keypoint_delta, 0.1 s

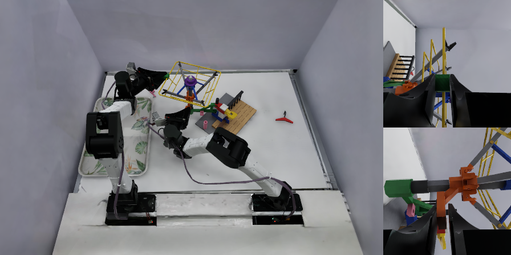R -22 832 574, 19 -1 98, 0 -100 -1, 14. L -126 707 678, 67 2 74, -1 -100 4, 18. Camera 959, 0 87 50, 100 0 0

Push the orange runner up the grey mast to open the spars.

R500500500500496500500505500 L497493498502517497501482500
